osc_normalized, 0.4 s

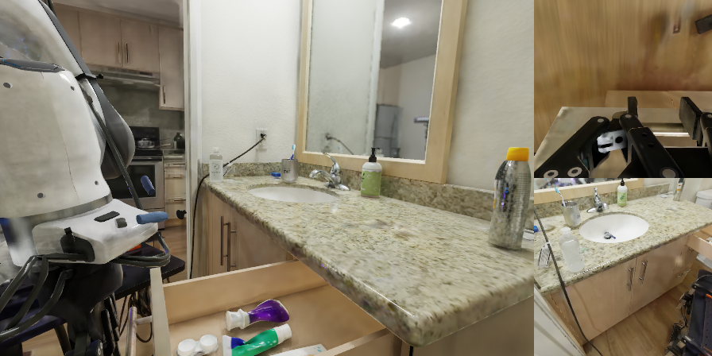R -96 -523 -85, 12 -7 -99, 47 88 0, 44. Camera -207 -820 192, 80 59 -14, 60 -80 3

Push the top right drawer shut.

[0.477, -0.258, -0.013, -0.110, -0.208, -0.011, 0.00]
